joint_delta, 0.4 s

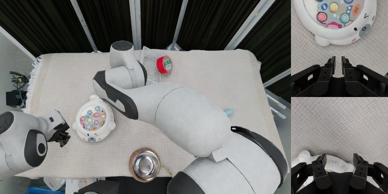R joints 22 36 16 -94 6 123 22, 514 163 115, -23 14 -96, -59 -81 2, 56. L joints 6 -14 23 -167 5 153 24, 307 395 102, 2 -6 -100, -69 -72 3, 14. Camera 249 5 859, 35 4 -93, 9 -100 -1

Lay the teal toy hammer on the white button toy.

R372472520466518388244500 L532460504531561427479528
